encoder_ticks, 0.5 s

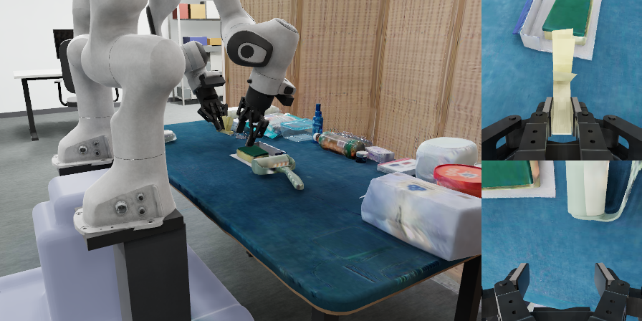R joints 25 -6 -13 -157 36 140 -61, 340 -119 124, -16 38 -91, -7 -93 -37, 62. L joints -16 10 23 -148 -71 135 102, 422 207 82, 13 -60 -79, -98 -21 0, 16. Camera -219 -1110 411, 46 84 -30, 87 -48 -1
2331,1976,1896,259,2455,3640,1350,62,1866,2164,2311,363,1239,3586,3207,16

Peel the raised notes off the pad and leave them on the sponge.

2331,1976,1896,259,2455,3640,1350,62,1749,2099,2181,281,1113,3678,3201,0
